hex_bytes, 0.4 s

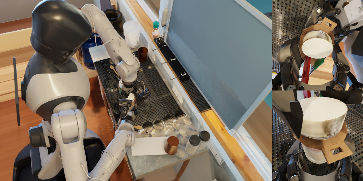R -38 1039 726, 8 12 99, 100 0 -8, 61. L -38 974 721, 0 100 0, -69 0 -72, 62. Camera 1082, 0 78 62, 100 0 0

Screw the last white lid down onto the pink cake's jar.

80280A7FF800800800D2C7F68027FD7FC805B5DD2A
